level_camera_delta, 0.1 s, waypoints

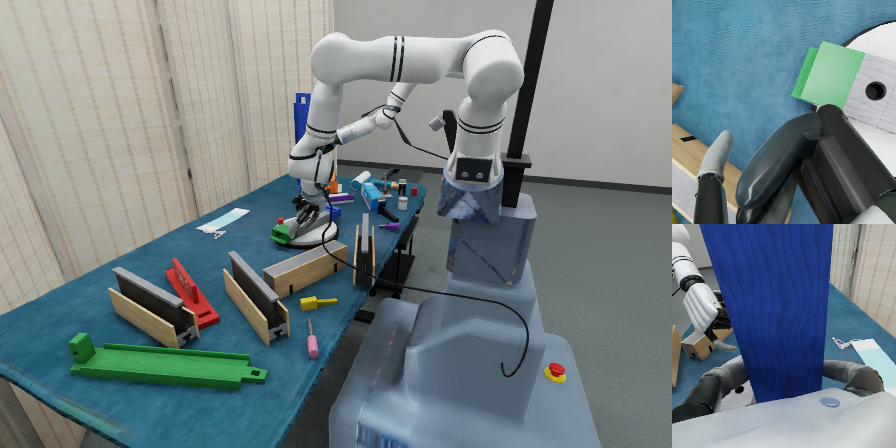R -109 275 1207, -45 30 -84, -87 8 49, 60, tips -4 86 133, -14 136 153, -15 87 76, -34 79 72, -51 80 66. L -111 405 895, -41 91 -8, 28 20 94, 95, tips 6 68 144, 16 153 150, 21 87 84, 37 78 73, 54 80 67. Camera 486, 0 40 92, 100 1 0

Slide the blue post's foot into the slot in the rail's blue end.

R500500500500500500454t500499501i500499500 L505488515506483491499t500501500i500500500r500500500
